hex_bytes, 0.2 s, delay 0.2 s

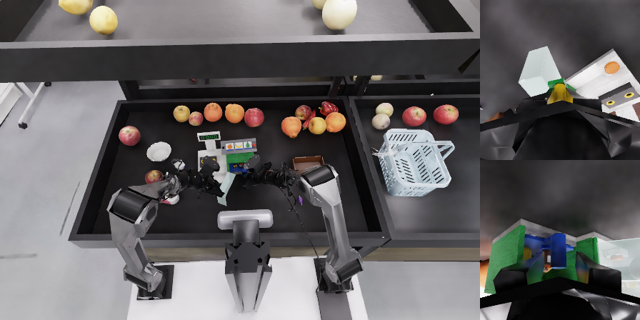R 9 1020 588, -58 64 50, -67 -2 -74, 40. L -120 962 502, 31 89 34, -77 2 64, 16. Camera 1084, -2 84 54, 100 2 0

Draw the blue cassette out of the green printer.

80080685480080080088F800800800800800800DAA
